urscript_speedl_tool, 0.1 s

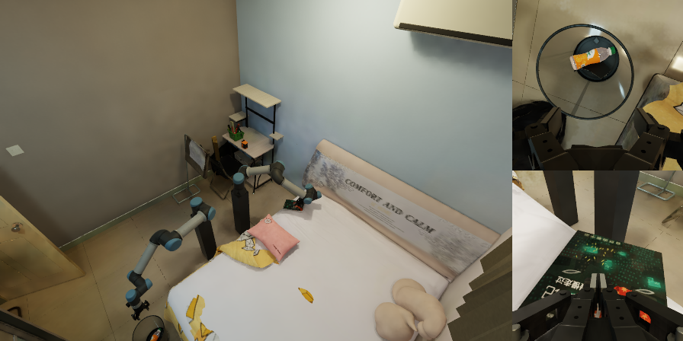R 402 1997 1648, -79 61 6, 8 1 100, 1. L -937 2157 640, 6 99 -16, 50 11 86, 76. Camera 2666, -1 67 74, 100 1 0

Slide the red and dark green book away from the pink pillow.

speedl(in_tool([-0.008, 0.023, -0.008, 0.00, 0.00, 0.00]), a=5) # right
rq_move(254) # right
speedl(in_tool([0.000, 0.000, 0.000, 0.00, 0.00, 0.00]), a=5) # left
rq_move(26) # left
